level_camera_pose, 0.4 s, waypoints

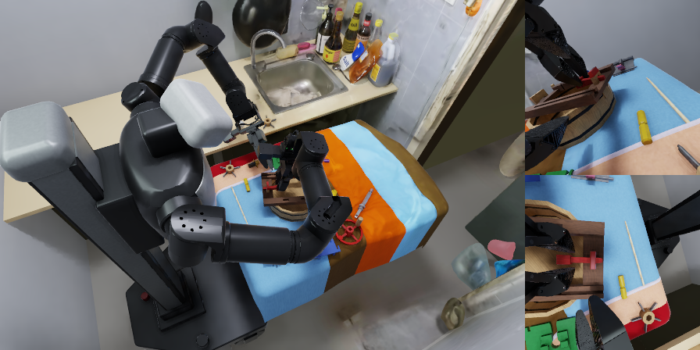R 55 1036 674, -26 96 -1, -8 -2 100, 25. L 27 1025 737, 37 46 -81, 22 80 56, 92. Camera 1146, 0 82 57, 100 0 0
R514759418474596499492498600025 L507756434537546419522580556092

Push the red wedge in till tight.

R514759418474597499493499600024
